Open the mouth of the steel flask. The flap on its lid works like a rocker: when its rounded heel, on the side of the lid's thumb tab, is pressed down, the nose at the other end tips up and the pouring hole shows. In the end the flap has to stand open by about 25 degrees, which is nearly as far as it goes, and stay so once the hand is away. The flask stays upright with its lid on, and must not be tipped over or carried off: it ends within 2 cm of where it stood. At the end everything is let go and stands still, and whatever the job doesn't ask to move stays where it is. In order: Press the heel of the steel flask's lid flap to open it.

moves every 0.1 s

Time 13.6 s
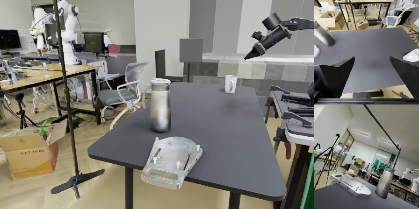C519 R617528526433565536546499589087

R497500500
R489500501501499501500
R477498502501497503500
R466497502502496505500
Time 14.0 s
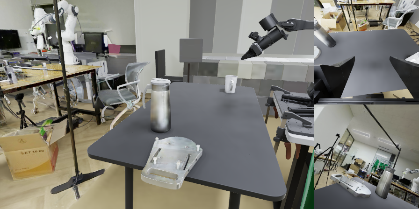C519 R611528526430563535543499590086

R456497501503495506500
R446499498503494507500
R438502495503493509500
R432505491503492510500
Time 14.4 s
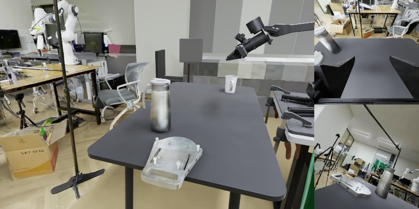C519 R589529525421554530535499594086

R428509486503491510500
R426513479503491510500
R427518473503491511500
R429522467502490512500
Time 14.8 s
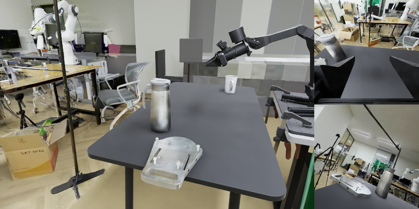C519 R559536515411541520522499598086

R433526462502490512500
R439529457501490512500
R446533453501490512500
R454535451501491512500
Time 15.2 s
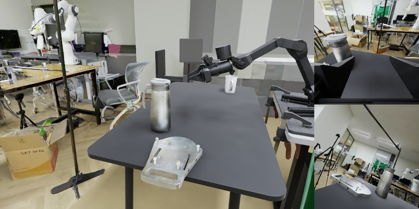C519 R536550498404526508508500600086

R462536451500491511500
R471536452500492510500
R478534454500492510500
R485531459499493509500
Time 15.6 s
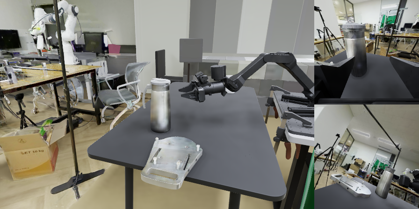C519 R525565479401512497497500600086

R490526464499494507500
R494522472500496506500
R497516480500497505500
R498508488500498503500
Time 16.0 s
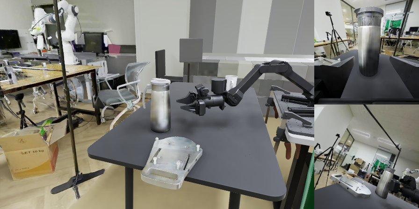C519 R523574468401505490490500600086

R499502496
hold
hold
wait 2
R495500500
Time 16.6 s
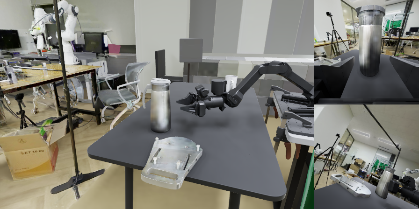C519 R522574467401505490490500600086

R491499498
R489499498
R489500499
R489499498
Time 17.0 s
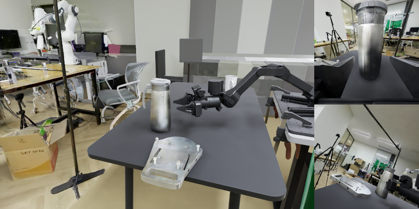C519 R518574467401505490490500600086

R489501498
R493500499
R494500500
R493500500
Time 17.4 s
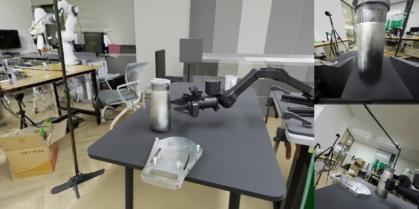C519 R515574466401505490490500600086

R493499498
R493499498
R493500499
R494500499
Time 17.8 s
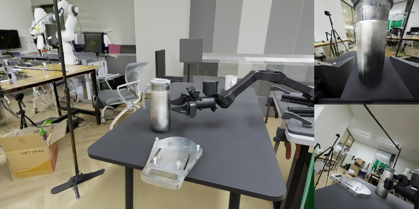C519 R512574466401505490490500600086

R495500500
R495499500
R495499500
R495499500
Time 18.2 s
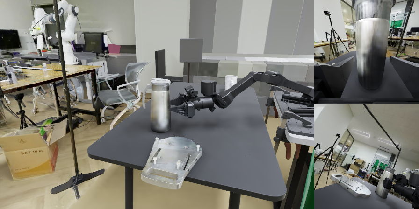C519 R510574466401505490490500600086

R496499500
R496500500
R497500500
R497500500
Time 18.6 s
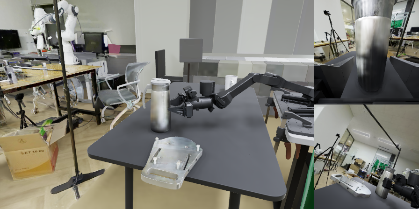C519 R509575466401505490490500600086

R496500500
R495499500
R495500500
R496500500
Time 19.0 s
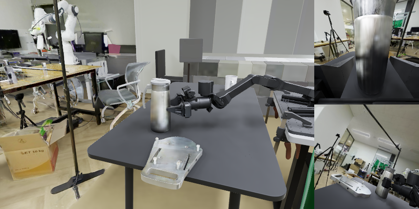C519 R507575466401505490490500600086

R498500500
hold
hold
hold
R500500500500500500493
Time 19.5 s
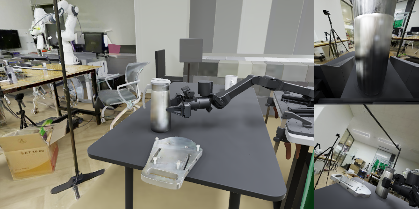C519 R507575466401505490490500600084

R500499500500500500493
R500500500500500500486
R500500500500500500493
R500500500500500500487
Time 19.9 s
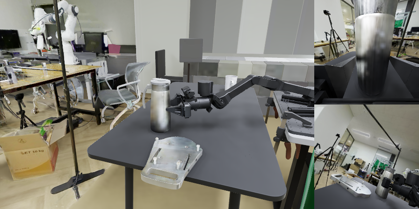C519 R507575465401505490490500599079

R500500500500500500488
R500500500500500500493
R500500500500500500493
R503500500500500500493
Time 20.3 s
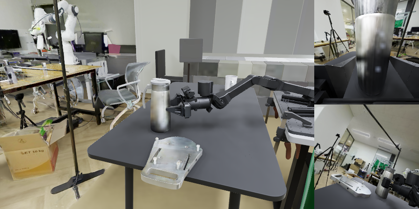C519 R507575465401505490490500599079

R506500501
R507500501
R507499501
R505500501
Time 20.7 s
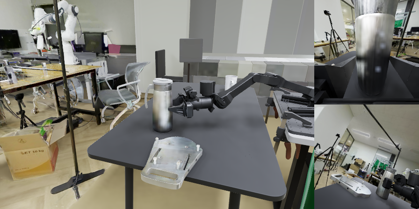C519 R509575466401505490490500599079

R503500501
hold
hold
hold
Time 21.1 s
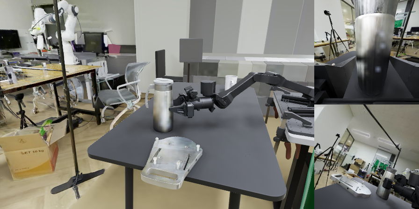C519 R510575466401505490490500599079

R500500500500500500514
R500500500500500500508
R501500499500500500505
hold
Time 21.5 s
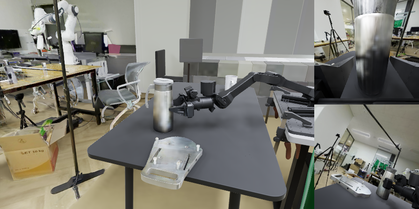C519 R510575466401505490490500600086

hold
hold
R503496500
R506494501
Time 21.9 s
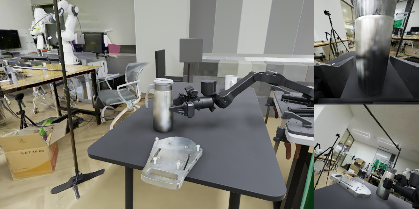C519 R511574466401505490490500600086

R507493501
R507490501
R506492501
R503497500
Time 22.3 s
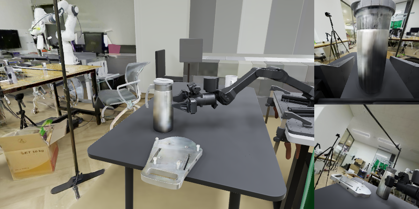C519 R513570466401504490490500600086

hold
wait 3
R500498500
R499490499500500498500
R498480498500500496500
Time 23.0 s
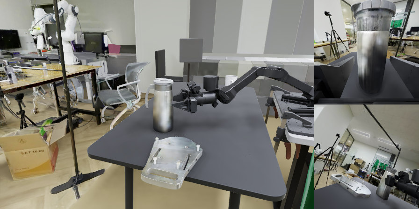C519 R513568466401507490490500600086

R498470498500499496500
R500463498501499495500
R503459497501499494500
R507457497501500493500
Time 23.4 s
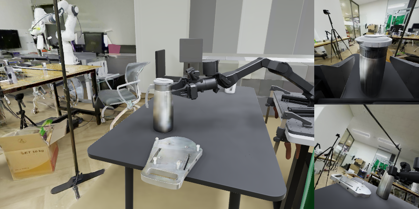C519 R513553465402514490490500599086

R510458497500500493500
R512462498501499494500
R512468498501499495500
R511474499500500496500
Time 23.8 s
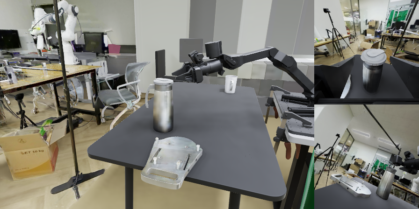C519 R517539464403522489489500599086

R508484499
R503494500
hold
hold
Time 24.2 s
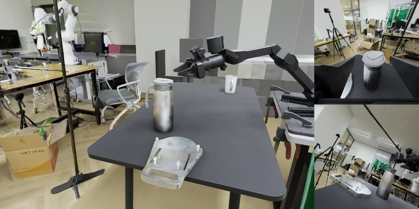C519 R518536464403523489489501599086

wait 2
R498503498508498501500
R497506495515496503500
R496508493519495504500
R495509494518496504500
